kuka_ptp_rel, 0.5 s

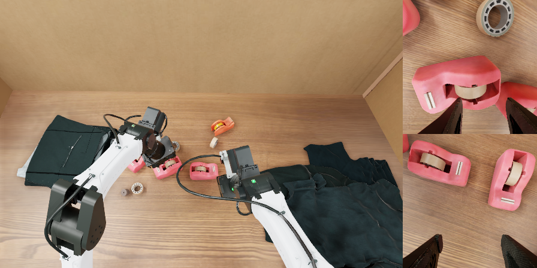R joints 17 85 60 -42 -1 0, 325 -152 129, 37 12 -92, 29 -96 -1, 57. L joints -21 124 100 -53 14 -45, 428 54 78, 13 -31 -94, 38 -86 33, 42. Camera 68 -48 889, 49 -1 -87, 0 -100 2

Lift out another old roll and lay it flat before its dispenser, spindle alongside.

R: GRIP(57.8)
L: PTP_REL {A1 0.17, A2 1.33, A3 0.30, A4 -0.29, A5 -0.15, A6 -0.37}
L: GRIP(43.0)
